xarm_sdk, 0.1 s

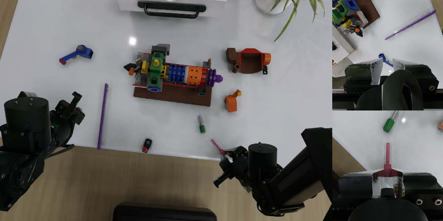R 265 -162 35, 39 32 -86, 67 -75 3, 12. L 322 239 214, 56 -3 -83, -68 55 -48, 21. Camera 207 12 773, 24 2 -97, 7 -100 0
right.set_servo_cartesian([265.5, -161.7, 35.0, 178.1, -30.4, 42.7])
right.set_gripper_position(116)
left.set_servo_cartesian([321.8, 239.1, 214.3, -149.6, 16.9, -119.6])
left.set_gripper_position(212)

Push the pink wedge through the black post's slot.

right.set_servo_cartesian([262.7, -161.7, 51.3, 178.5, -29.9, 42.4])
right.set_gripper_position(0)
left.set_servo_cartesian([321.8, 239.1, 214.3, -149.7, 16.8, -119.7])
left.set_gripper_position(222)
